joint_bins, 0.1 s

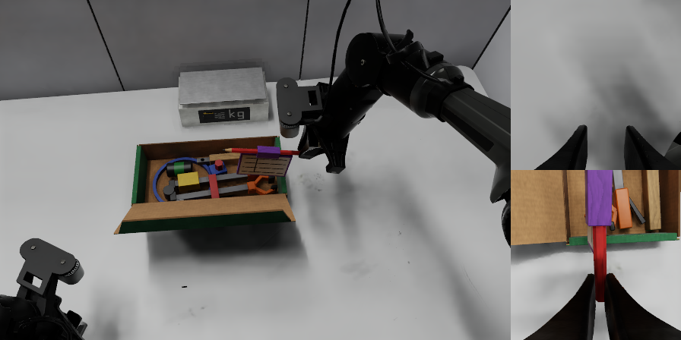R joints 16 109 -89 17 63 -78, 385 -129 145, 10 32 -94, 100 -4 9, 7. L joints -13 67 -20 -5 35 16, 171 235 72, 19 -12 -97, -51 -86 1, 24. Camera 12 -8 677, 54 -6 -84, -10 -99 0

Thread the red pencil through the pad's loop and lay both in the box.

135 132 123 126 130 135 0 128 128 128 128 128 128 63
